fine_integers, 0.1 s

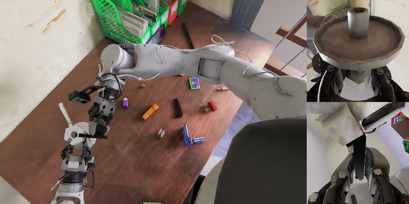R 450 -83 273, -1 97 -25, -37 -24 -90, 16. L 512 -66 222, 24 -96 15, 96 25 10, 28. Camera 229 -14 903, 12 -34 -93, -94 -34 0
44992,-8341,27279,-18041,3355,2774,1639,51244,-6588,22153,9811,11277,-10025,2845

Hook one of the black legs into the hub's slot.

44997,-8331,27271,-18060,3382,2773,0,51339,-6530,22382,9767,11244,-9996,0
